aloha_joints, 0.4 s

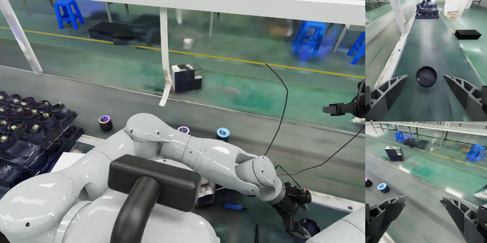R joints 29 -44 -58 -39 100 19 54, 642 -419 284, 66 39 -64, 51 -86 0, 78. L joints 9 -99 12 -80 -82 29 1, 296 -360 99, 1 -76 -65, -100 -1 -1, 78. Camera -87 -88 774, 70 22 -68, 31 -95 0
[0.156, -1.722, 0.209, -1.392, -1.428, 0.503, 0.017, 0.99, 0.509, -0.769, -1.009, -0.685, 1.738, 0.326, 0.943, 0.99]

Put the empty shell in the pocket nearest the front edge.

[0.189, -1.761, 0.236, -1.332, -1.407, 0.473, 0.005, 1.00, 0.509, -0.769, -1.009, -0.685, 1.738, 0.326, 0.943, 1.00]
